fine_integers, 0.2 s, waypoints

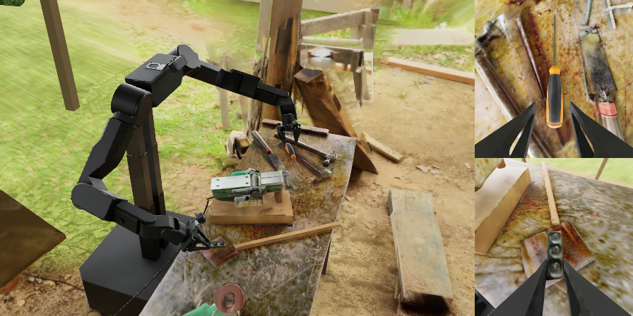R 361 -393 38, 69 38 -61, 49 -87 1, 25. L 479 343 44, 27 -42 -87, -84 -54 0, 53. Camera 862 -1469 1219, -28 78 -56, 94 34 0
36102,-39345,3758,-25541,-6770,-12554,2546,47934,34307,4439,24715,-13451,6602,5320

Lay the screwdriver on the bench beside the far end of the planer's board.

36481,-39446,3548,-25464,-6782,-12715,0,48123,33933,3399,24714,-13496,6562,5384
